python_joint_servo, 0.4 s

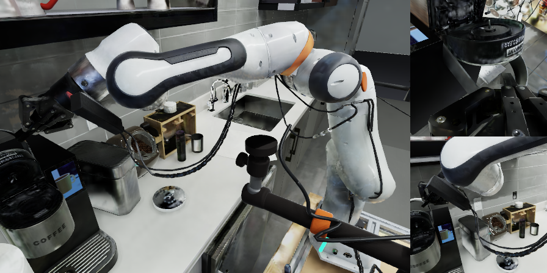R joints 34 18 14 -85 22 158 26, 581 610 598, 41 73 -54, -20 66 73, 0. Camera -2 724 851, 53 -69 -50, -79 -61 0
arm.servo_j([0.590, 0.320, 0.245, -1.490, 0.385, 2.766, 0.459])
arm.gripper.move(0.000)

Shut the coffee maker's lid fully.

arm.servo_j([0.647, 0.434, 0.217, -1.383, 0.304, 2.802, 0.523])
